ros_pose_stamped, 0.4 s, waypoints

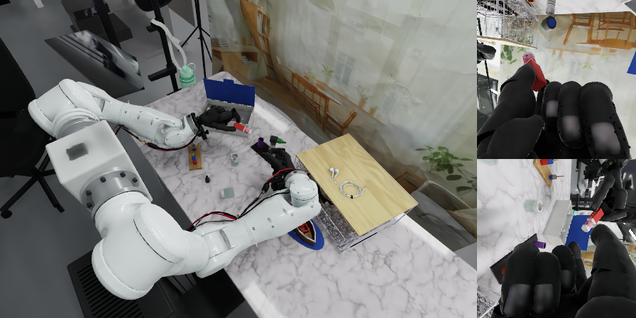R 474 -38 222, -20 96 20, -70 -28 66, 26, tips 1 -125 193, 18 -151 189, 11 -119 114, 15 -111 103, 21 -115 96. L 470 135 240, 51 -72 -46, 82 26 51, 16, tips -22 142 198, -17 157 198, -11 118 119, -7 114 105, 2 117 92. Camera 42 -428 964, 37 47 -80, 79 -61 0
right_pose: {position: {x: 0.4745, y: -0.0377, z: 0.2224}, orientation: {x: -0.315, y: 0.550, z: 0.735, w: 0.242}}
right_gripper: {position: 0.0265}
right_thumb: {thumb_x: 0.0013, thumb_y: -0.1247, thumb_z: 0.1925}
right_index: {index_x: 0.0179, index_y: -0.1508, index_z: 0.1890}
right_middle: {middle_x: 0.0106, middle_y: -0.1191, middle_z: 0.1135}
right_ring: {ring_x: 0.0149, ring_y: -0.1109, ring_z: 0.1029}
right_little: {little_x: 0.0208, little_y: -0.1147, little_z: 0.0961}
left_pose: {position: {x: 0.4696, y: 0.1349, z: 0.2399}, orientation: {x: 0.603, y: 0.605, z: -0.088, w: 0.513}}
left_gripper: {position: 0.0162}
left_thumb: {thumb_x: -0.0219, thumb_y: 0.1424, thumb_z: 0.1983}
left_index: {index_x: -0.0171, index_y: 0.1570, index_z: 0.1976}
left_middle: {middle_x: -0.0112, middle_y: 0.1180, middle_z: 0.1189}
left_ring: {ring_x: -0.0072, ring_y: 0.1144, ring_z: 0.1052}
left_little: {little_x: 0.0019, little_y: 0.1172, little_z: 0.0921}

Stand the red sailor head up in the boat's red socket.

right_pose: {position: {x: 0.4751, y: -0.0151, z: 0.2371}, orientation: {x: -0.285, y: 0.481, z: 0.793, w: 0.243}}
right_gripper: {position: 0.0300}
right_thumb: {thumb_x: 0.0018, thumb_y: -0.1249, thumb_z: 0.1924}
right_index: {index_x: 0.0181, index_y: -0.1502, index_z: 0.1885}
right_ring: {ring_x: 0.0147, ring_y: -0.1110, ring_z: 0.1028}
left_pose: {position: {x: 0.4523, y: 0.0993, z: 0.2476}, orientation: {x: 0.607, y: 0.537, z: -0.102, w: 0.577}}
left_gripper: {position: 0.0000}
left_index: {index_x: -0.0171, index_y: 0.1571, index_z: 0.1976}
left_little: {little_x: 0.0019, little_y: 0.1173, little_z: 0.0920}
